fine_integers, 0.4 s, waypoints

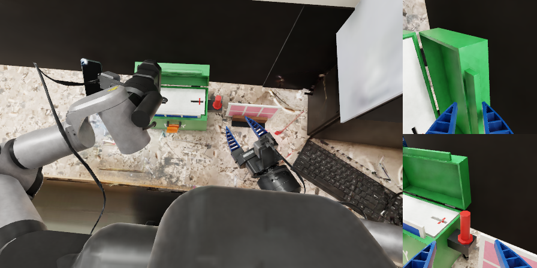R 351 -69 188, 82 53 -19, 54 -84 0, 59. L 466 170 245, 72 -3 -69, 69 -3 72, 25. Camera 125 17 914, 26 2 -97, 8 -100 0
35061,-6927,18776,-20906,-6174,-17237,5869,46609,17001,24466,17812,17017,7252,2522

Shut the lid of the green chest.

35054,-6942,18769,-20910,-6177,-17234,5988,44153,17097,23576,16980,16172,8087,2356
